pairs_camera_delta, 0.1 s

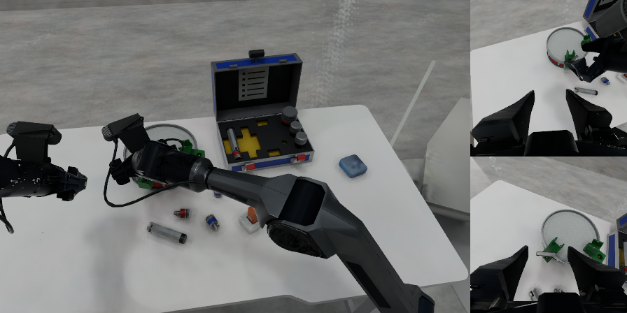R -221 11 753, -40 2 92, 84 -40 37, 71. L -330 47 634, 5 9 99, 99 10 -6, 56. Camera 723, 2 -65 -76

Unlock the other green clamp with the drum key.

R: position x=-1 y=+0 z=+0 rotation rx=+0.3 ry=-0.2 rz=-0.4 grip=+1 | L: position x=+0 y=+0 z=+0 grip=+1
